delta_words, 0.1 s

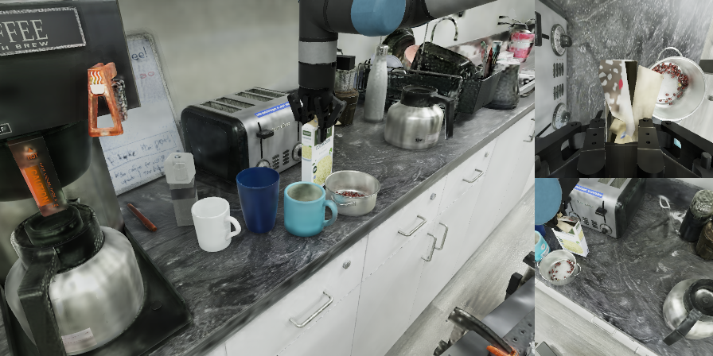R 95 281 691, 0 100 0, 79 0 -62, 25. Camera 438, -2 49 87, 100 3 0

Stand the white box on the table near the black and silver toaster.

R up 16 tipaway 0 open 1
